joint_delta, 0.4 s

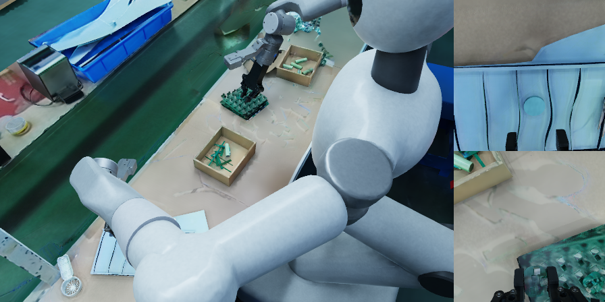R joints 91 70 -113 -112 60 40 23, 382 -195 108, 19 37 -91, 89 -46 0, 20. L joints -99 58 124 -83 -36 43 -54, 422 382 88, 0 0 -100, -87 -50 0, 34. Camera 33 557 933, 29 -51 -81, -87 -49 0

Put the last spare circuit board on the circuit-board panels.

R453502471569480418493495 L500500500500500500500501
